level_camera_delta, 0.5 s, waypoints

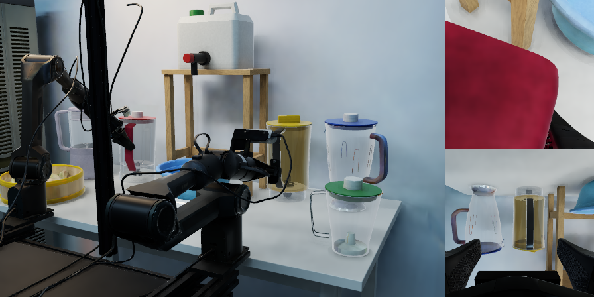R 84 259 1084, 45 27 85, -89 1 46, 99. L -316 276 1528, 67 74 13, 19 -1 -98, 18. Camera 421, 0 18 98, 100 1 0

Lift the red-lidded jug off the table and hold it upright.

L506477503507503498482
